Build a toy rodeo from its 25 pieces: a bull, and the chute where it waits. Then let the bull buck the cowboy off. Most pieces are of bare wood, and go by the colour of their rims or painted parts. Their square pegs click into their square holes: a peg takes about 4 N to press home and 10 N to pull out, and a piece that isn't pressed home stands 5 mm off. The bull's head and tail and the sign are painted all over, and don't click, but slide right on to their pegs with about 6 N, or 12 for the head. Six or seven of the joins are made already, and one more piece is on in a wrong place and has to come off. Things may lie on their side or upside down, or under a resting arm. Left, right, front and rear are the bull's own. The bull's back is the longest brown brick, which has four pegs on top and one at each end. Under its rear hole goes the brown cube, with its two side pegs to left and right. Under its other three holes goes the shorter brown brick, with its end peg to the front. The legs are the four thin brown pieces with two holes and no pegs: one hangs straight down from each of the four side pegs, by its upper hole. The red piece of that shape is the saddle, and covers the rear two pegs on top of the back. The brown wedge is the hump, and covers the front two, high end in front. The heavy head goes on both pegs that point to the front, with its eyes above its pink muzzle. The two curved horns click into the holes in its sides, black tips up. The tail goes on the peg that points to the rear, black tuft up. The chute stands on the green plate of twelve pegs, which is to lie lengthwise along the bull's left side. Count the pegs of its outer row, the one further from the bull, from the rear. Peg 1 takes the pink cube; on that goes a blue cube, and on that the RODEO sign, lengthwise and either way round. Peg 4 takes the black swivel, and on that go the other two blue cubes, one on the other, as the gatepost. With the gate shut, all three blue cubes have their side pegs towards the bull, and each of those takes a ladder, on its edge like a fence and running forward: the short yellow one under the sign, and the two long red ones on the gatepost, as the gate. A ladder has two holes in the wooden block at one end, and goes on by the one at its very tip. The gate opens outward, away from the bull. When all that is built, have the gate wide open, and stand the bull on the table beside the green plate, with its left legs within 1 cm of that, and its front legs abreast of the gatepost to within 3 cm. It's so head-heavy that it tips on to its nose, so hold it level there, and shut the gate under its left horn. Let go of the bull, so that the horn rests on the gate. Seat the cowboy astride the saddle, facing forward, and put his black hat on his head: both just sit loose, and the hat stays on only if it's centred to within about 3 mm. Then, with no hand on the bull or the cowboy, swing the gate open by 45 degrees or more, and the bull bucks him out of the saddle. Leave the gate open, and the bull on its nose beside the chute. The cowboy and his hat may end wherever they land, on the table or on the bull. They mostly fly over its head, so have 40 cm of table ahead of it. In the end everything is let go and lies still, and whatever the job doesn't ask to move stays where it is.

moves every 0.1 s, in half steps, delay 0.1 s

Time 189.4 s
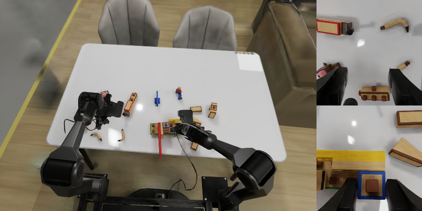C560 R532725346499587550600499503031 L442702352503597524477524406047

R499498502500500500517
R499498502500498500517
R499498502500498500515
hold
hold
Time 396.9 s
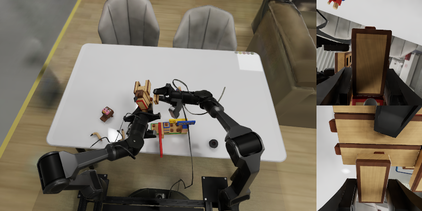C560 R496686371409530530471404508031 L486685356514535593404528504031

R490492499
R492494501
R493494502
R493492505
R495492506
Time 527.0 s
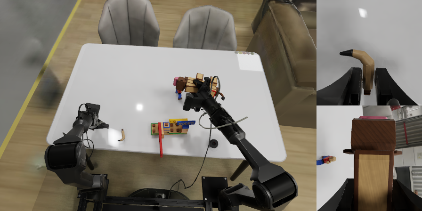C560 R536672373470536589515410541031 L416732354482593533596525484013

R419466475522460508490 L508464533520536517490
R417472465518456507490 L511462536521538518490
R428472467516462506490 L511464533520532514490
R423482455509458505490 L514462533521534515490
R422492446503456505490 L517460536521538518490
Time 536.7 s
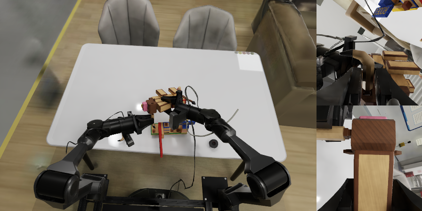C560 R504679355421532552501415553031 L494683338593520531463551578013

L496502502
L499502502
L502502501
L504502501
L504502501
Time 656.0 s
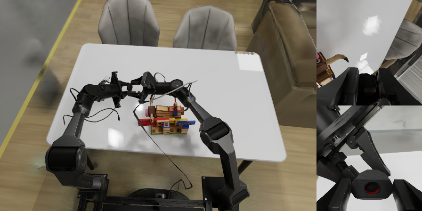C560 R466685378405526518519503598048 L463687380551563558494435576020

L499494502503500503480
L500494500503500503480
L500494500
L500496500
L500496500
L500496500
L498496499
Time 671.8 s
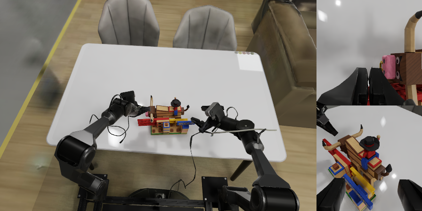C560 R543693349436552557567502574061 L474718364519590539598479501000

L493520484489500504500
L495510490
L497504495
hold
hold
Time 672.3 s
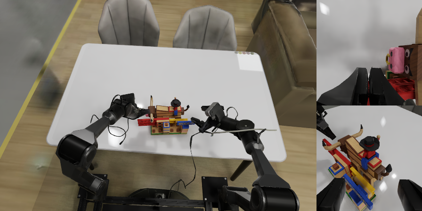C560 R543693349436552557567502574061 L473721362518592534598480502000

hold
hold
L494502471
L487504441
L484502423503502497500
L498494422505508497500
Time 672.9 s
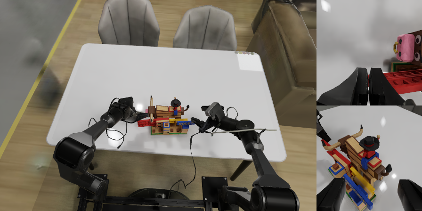C560 R543693349436552557567502574061 L470722354517593532598481502000

L512492421505512497500
L517494446504510498500
L524496447504512498500
L531496442504518498500
L537498429506524500500
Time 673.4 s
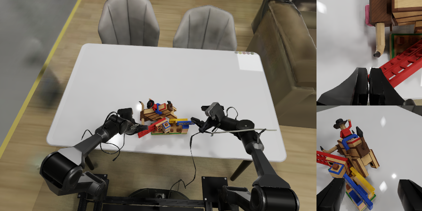C560 R543693349436552557567502574061 L473722341521593531598480495000

L540498426504528501500
L530498447504522501500
L537498450503524500500
L542500449503526500500
L543502450502526501500
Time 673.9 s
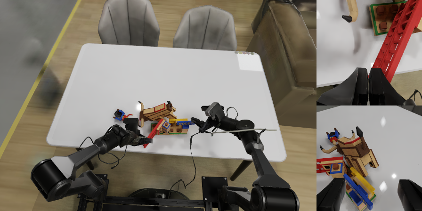C560 R543693349436552557567502574061 L480721328526592529595479479000

L530462465502518501500
L520422477502508501500
L512430489
L508458497
L502488501
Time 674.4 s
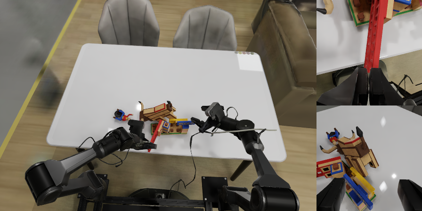C560 R543693349436552557567502574061 L485712321529592526593479470000

L503496503
L503496505
L506496505
L505496504
L503498503
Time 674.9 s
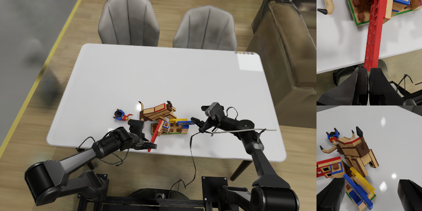C560 R543693349436552557567502574061 L485711321529592526593479470000

hold
hold
hold
L482494518501490498523
L462486536505480497523
L443478551508472494540
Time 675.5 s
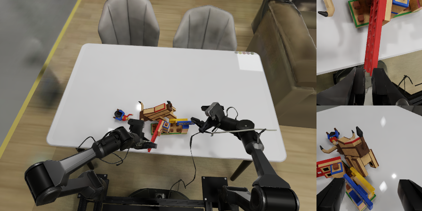C560 R543693349436552557567502574061 L484711323528592528594480472013

L439474550510470495529
L442480543510474495517
L461488524505484497500
L466492518504488498500
L467494517504488498500
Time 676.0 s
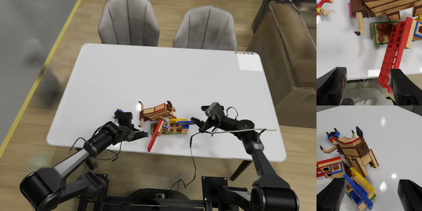C560 R543693349436552557567502574061 L474707331525589537597478488049

L467494514504488498500
L471494512504490498500
L475496508504492498500
L478498507501492498500
L481498507501492498500
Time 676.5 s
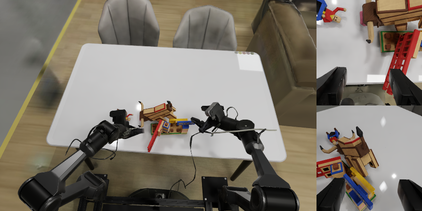C560 R543693349436552557567502574061 L469705334523588541597477495049

L481498507501492498500
L481496507504494498500
L486498504
L492500501
hold
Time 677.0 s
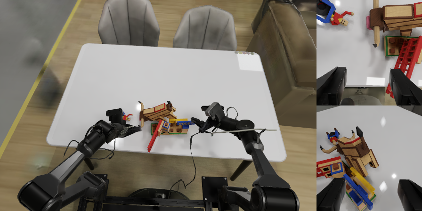C560 R543693349436552557567502574061 L466704335522588543597477498049

hold
hold
hold
hold
hold
L503498503
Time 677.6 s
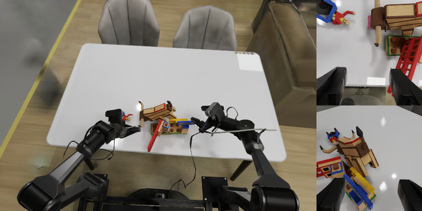C560 R543693349436552557567502574061 L465705335521588543597477498049

L503498503
hold
hold
hold
hold
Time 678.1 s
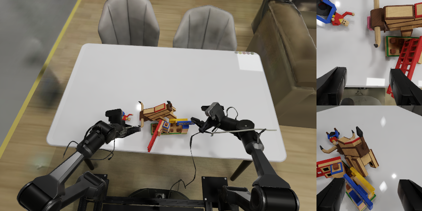C560 R543693349436552557567502574061 L466705335522587544597477498049

hold
hold
hold
hold
hold
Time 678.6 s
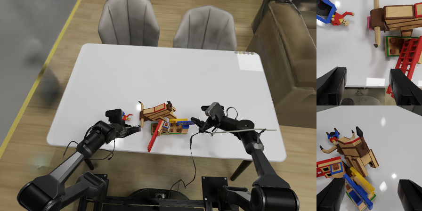C560 R543693349436552557567502574061 L466705335522587544597477498049

done
